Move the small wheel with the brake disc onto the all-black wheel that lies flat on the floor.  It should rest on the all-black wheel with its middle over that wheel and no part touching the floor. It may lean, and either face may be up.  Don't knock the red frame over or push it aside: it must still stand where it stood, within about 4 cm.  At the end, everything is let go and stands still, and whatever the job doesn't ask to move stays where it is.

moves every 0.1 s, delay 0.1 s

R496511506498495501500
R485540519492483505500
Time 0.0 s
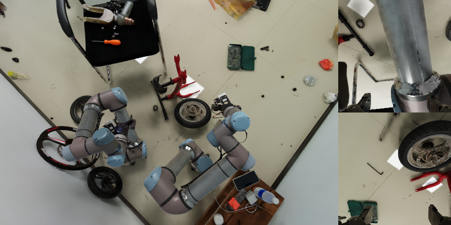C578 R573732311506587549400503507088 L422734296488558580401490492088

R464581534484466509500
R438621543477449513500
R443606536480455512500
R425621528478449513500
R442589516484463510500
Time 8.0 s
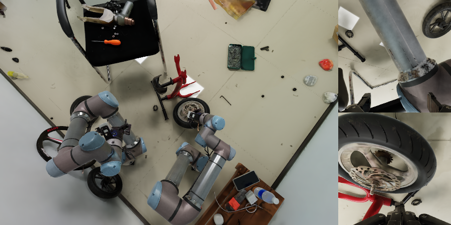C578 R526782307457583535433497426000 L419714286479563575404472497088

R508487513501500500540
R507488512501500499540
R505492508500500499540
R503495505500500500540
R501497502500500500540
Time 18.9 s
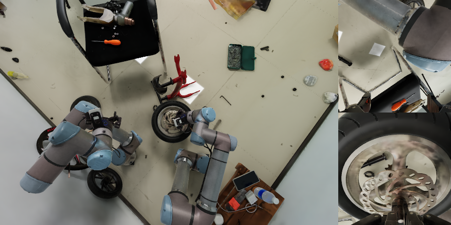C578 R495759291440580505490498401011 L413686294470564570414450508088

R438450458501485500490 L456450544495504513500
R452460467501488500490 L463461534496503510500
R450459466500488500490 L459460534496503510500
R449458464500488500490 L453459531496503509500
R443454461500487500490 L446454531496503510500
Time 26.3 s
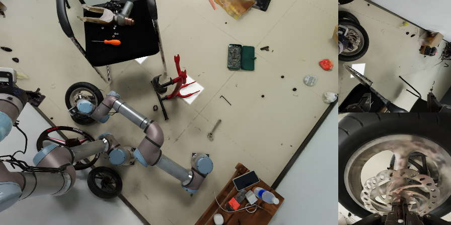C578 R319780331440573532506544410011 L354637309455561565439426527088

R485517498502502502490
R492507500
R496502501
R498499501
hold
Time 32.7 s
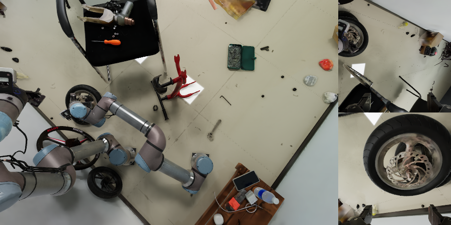C578 R323758323439571535503546411088 L354637309455561565439426527088

R498505501
R498506501
R499507501
R499505500
R500503500
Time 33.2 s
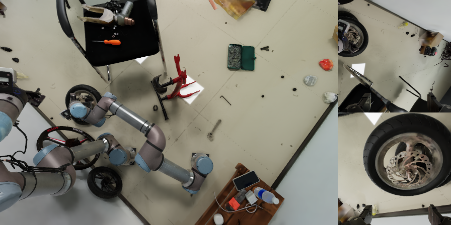C578 R322758323439571535503546411088 L354637309455561565439426527088

hold
hold
hold
hold
hold
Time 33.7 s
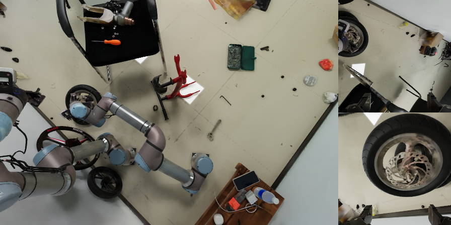C578 R322759324439571535503546411088 L354637309455561565439426527088

R500497500
R500497500
R500497500
R500497500
R500497500
R500498500
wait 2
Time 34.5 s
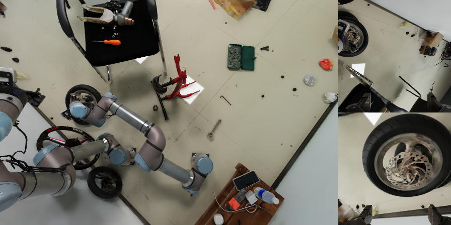C578 R322759323439571535503546411088 L354637309455561565439426527088

hold
hold
hold
hold
hold
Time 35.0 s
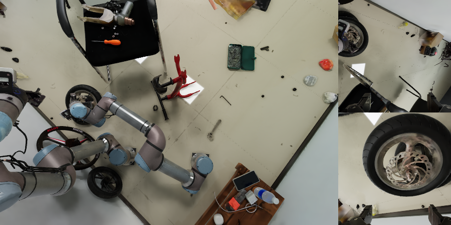C578 R322759323439571535503546411088 L354637309455561565439426527088

hold
hold
hold
hold
hold
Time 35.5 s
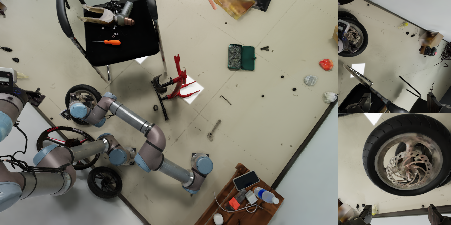C578 R322759324439571535503546411088 L354637309455561565439426527088

hold
hold
hold
hold
hold
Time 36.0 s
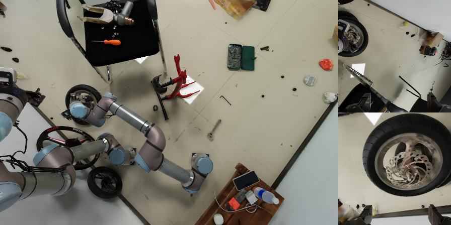C578 R322759323439571535503546411088 L354637309455561565439426527088

done
